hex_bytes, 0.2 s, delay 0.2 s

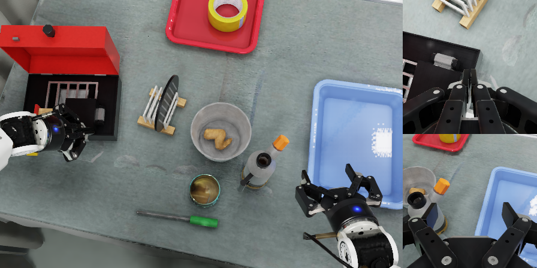R 249 825 189, -11 58 81, 99 0 14, 87. L -267 934 307, 40 86 31, 26 22 -94, 5. Camera 1052, 0 95 31, 100 0 0

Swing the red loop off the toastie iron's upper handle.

80080080080080080000066369E7857DE7D88DEF24
